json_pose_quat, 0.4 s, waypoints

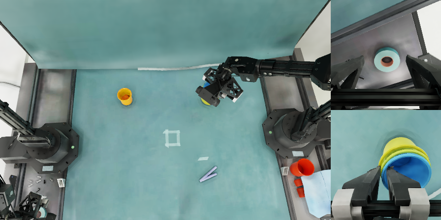R 165 -200 89, -2 0 -100, 71 71 -1, 8. L -250 479 62, -3 0 -100, -92 38 2, 66. Camera -240 20 976, 37 0 -93, -6 -100 -2
{"right": {"position": [0.165, -0.200, 0.089], "rotation": [0.007, -0.383, -0.924, 0.004], "gripper": 0.008}, "left": {"position": [-0.250, 0.479, 0.062], "rotation": [0.012, 0.556, -0.831, -0.006], "gripper": 0.066}}

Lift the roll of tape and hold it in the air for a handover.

{"right": {"position": [0.166, -0.197, 0.174], "rotation": [0.006, -0.384, -0.923, -0.005], "gripper": 0.000}, "left": {"position": [-0.241, 0.483, 0.014], "rotation": [0.009, 0.609, -0.793, -0.001], "gripper": 0.067}}
